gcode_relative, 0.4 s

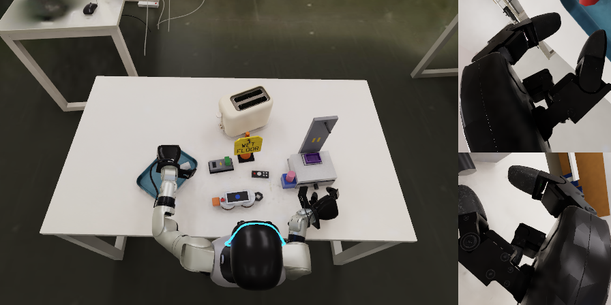R 279 -314 41, 75 -16 -65, 23 -85 48, 38, tips 4 61 132, 2 108 128, -40 45 61. L 403 290 70, 27 24 -93, -96 16 -24, 35, tips -4 -65 131, -4 -105 134, -41 -42 56. Camera -120 48 1046, 50 1 -87, 1 -100 0

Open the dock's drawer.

T1 G91 G1 X0.9 Y7.8 Z-2.0 A-0.1 B-0.3 C-1.8 S43.9
T2 G91 G1 X0.0 Y0.0 Z0.0 A0.0 B0.0 C0.0 S40.2
